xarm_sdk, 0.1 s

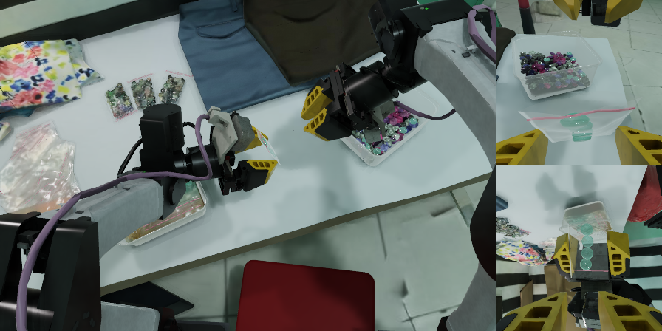R 329 -14 201, -13 79 -60, -99 -13 4, 22. L 307 60 137, 31 -90 -29, -93 -35 9, 48. Camera -4 -2 745, 42 13 -90, 5 -99 -12
right.set_servo_cartesian([328.6, -14.4, 201.0, 175.8, 52.9, -85.6])
right.set_gripper_position(196)
left.set_servo_cartesian([306.7, 60.1, 136.8, 163.9, -72.1, -54.1])
left.set_gripper_position(435)

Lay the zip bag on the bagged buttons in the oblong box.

right.set_servo_cartesian([333.6, -43.4, 228.6, 181.2, 47.5, -85.4])
right.set_gripper_position(192)
left.set_servo_cartesian([297.4, 86.2, 127.3, 150.2, -59.8, -31.4])
left.set_gripper_position(396)
